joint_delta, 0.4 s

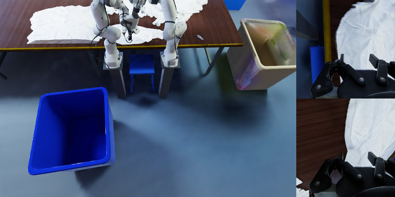R joints 37 37 -7 -100 35 127 -73, 514 90 69, -26 31 -92, -94 14 31, 75. L joints -19 -11 -24 -171 43 155 5, 251 137 71, 25 26 -93, 97 -1 26, 76. Camera -1212 12 1350, 46 -4 -88, -4 -100 2

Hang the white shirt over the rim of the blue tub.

R499553506537507517494484 L591550485484703545358484
